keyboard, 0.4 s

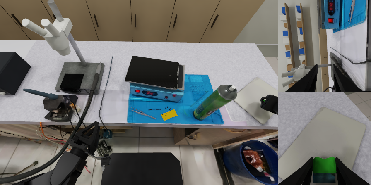R 615 528 261, 33 68 65, 90 -1 -44, 41. L -158 459 122, 34 17 93, -6 98 -16, 29. Base. Camera 587, 0 86 50, 100 0 0

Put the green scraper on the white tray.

R> d14 f33 s1 k1 e1 j1 x6
